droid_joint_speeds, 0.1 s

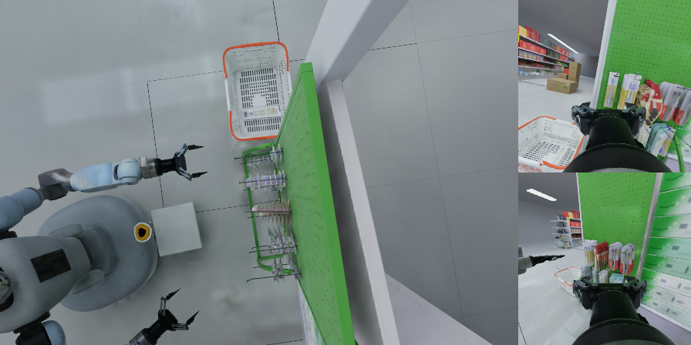R joints -96 62 71 135 39 -34 -24, 418 -320 751, 92 27 -28, 28 -96 1, 103. L joints 48 -74 -17 -99 -30 18 -5, 677 137 688, 96 -25 -8, -24 -95 19, 103. Camera 818 -62 2104, 2 4 -100, 91 -42 0

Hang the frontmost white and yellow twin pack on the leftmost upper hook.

[0.00, 0.00, 0.00, 0.00, 0.00, 0.00, 0.00, 0.00, -0.62, -0.12, 0.77, 0.49, 0.10, -0.29, -0.47, 0.00]
